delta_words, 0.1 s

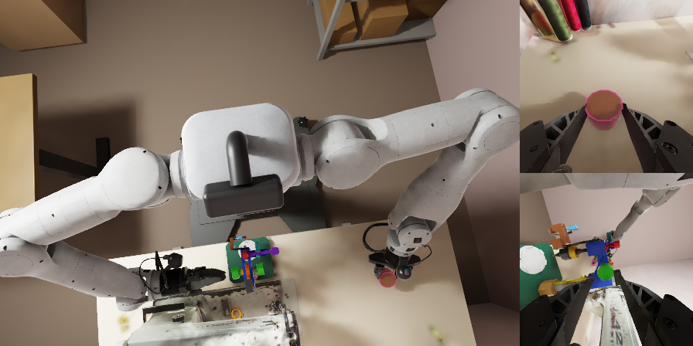R -106 871 -151, 99 2 13, 4 -99 -15, 46. L 405 993 -179, 4 75 -66, -100 6 1, 54. Camera 1047, 0 99 16, 100 0 0

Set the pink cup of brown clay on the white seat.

R right 0 close 1 L left 54 up 2 away 13 tipaway 2 cw 11 tipleft 1 close 41
